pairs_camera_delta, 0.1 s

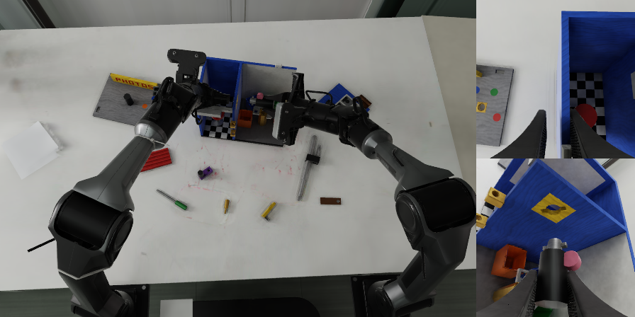R 74 -130 914, -71 -29 65, 8 -94 -33, 24. L -96 -154 899, 6 -23 97, 99 12 -4, 17. Camera 957, 1 -35 -94

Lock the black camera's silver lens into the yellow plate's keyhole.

R: position x=-11 y=+4 z=-8 rotation rx=-4.6 ry=-6.3 rz=-0.7 grip=-24 | L: position x=+4 y=-3 z=-2 rotation rx=+0.9 ry=+0.4 rz=+0.0 grip=-17
